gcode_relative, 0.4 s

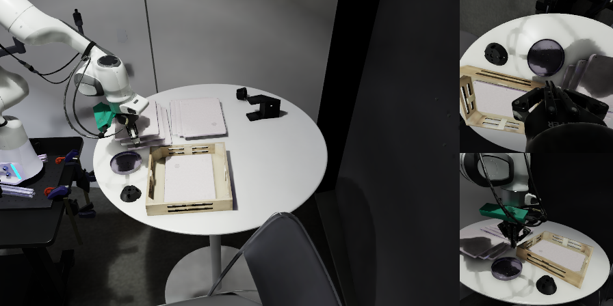R 490 -62 85, 9 5 -99, -35 94 2, 7. Camera 828 -1202 1006, 0 76 -65, 100 0 0

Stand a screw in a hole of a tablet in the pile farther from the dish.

G91 G1 X-3.7 Y-6.3 Z-10.2 A-0.6 B2.3 C-2.8 S6.9
